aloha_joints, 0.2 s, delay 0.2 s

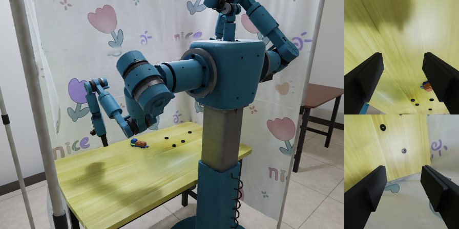R joints 46 102 78 111 -109 -24 40, 391 -319 285, 30 11 -95, 93 -26 26, 44. L joints -125 -111 86 -88 12 127 -71, 497 320 122, -8 -15 -98, 93 -37 -2, 49. Camera -600 785 689, 72 -60 -34, -64 -77 0
[-2.186, -1.934, 1.510, -1.537, 0.207, 2.221, -1.246, 0.68, 0.811, 1.773, 1.357, 1.938, -1.896, -0.418, 0.693, 0.61]

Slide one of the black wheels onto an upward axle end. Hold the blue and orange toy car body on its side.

[-2.165, -2.014, 1.547, -1.459, 0.022, 1.996, -1.843, 0.67, 0.525, 1.856, 1.400, 1.853, -1.230, -0.392, 0.665, 0.59]
